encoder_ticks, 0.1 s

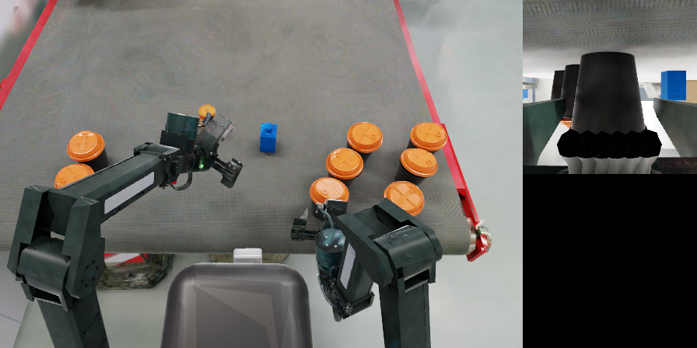R joints 23 123 25 79 26 10, 392 -163 53, 94 -6 -34, 6 100 0, 87. L joints -17 112 76 -11 14 18, 485 89 141, 55 -42 -72, 60 80 -1, 87. Camera -17 -1 842, 55 0 -84, 2 -100 2
2306,3445,2333,2946,2346,2158,87,1852,3323,2912,1924,2213,2250,87

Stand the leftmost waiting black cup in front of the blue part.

2267,3521,2414,2939,2300,2139,87,1852,3323,2912,1924,2213,2250,87
